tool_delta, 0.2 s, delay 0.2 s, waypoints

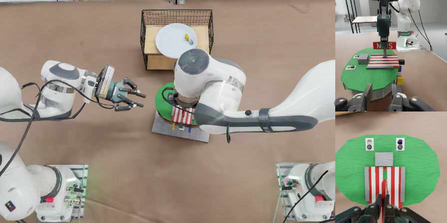R 42 819 298, 2 100 4, 98 -1 -19, 6. L -125 841 331, 91 37 -19, -20 1 -98, 31. Camera 1065, -3 95 32, 100 3 0

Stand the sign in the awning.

R499495503500499500494 L499499500500500500499
